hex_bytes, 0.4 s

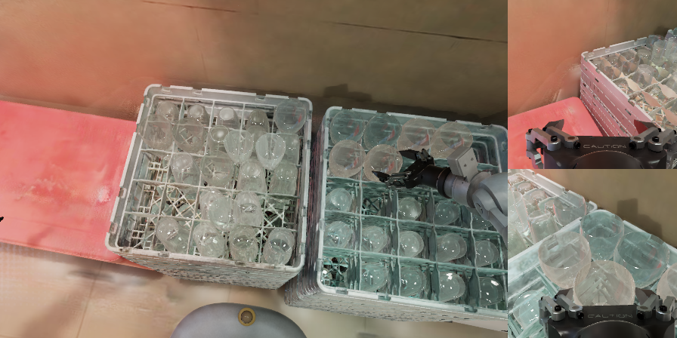R 336 833 347, -42 72 55, 79 0 61, 88. L -560 723 206, 52 59 62, 79 -5 -62, 101. Camera 1667, 0 93 37, 100 0 0

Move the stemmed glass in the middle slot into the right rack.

89E8017717FB7FF803009800800800800800800000
